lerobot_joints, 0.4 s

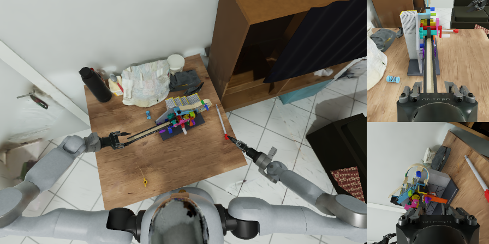R joints -41 -10 -49 113 133 -1 -41, 380 -294 173, 72 65 -26, 2 -38 -92, 33. L joints -90 -22 162 -104 -71 -12 42, 417 258 185, 27 -73 -63, -94 -33 -2, 50. Camera 78 -21 1264, 36 -2 -93, -8 -100 -1
{"right_j1.pos": -40.9, "right_j2.pos": -10.1, "right_j3.pos": -49.3, "right_j4.pos": 113.1, "right_j5.pos": 132.7, "right_j6.pos": -1.4, "right_j7.pos": -40.9, "right_grip.pos": 32, "left_j1.pos": -89.7, "left_j2.pos": -22.5, "left_j3.pos": 162.3, "left_j4.pos": -103.8, "left_j5.pos": -71.4, "left_j6.pos": -12.5, "left_j7.pos": 41.8, "left_grip.pos": 49}

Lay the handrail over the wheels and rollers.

{"right_j1.pos": -40.9, "right_j2.pos": -10.1, "right_j3.pos": -49.3, "right_j4.pos": 113.1, "right_j5.pos": 132.7, "right_j6.pos": -1.4, "right_j7.pos": -40.9, "right_grip.pos": 33, "left_j1.pos": -88.3, "left_j2.pos": -10.3, "left_j3.pos": 163.3, "left_j4.pos": -95.0, "left_j5.pos": -70.7, "left_j6.pos": -22.9, "left_j7.pos": 50.1, "left_grip.pos": 49}
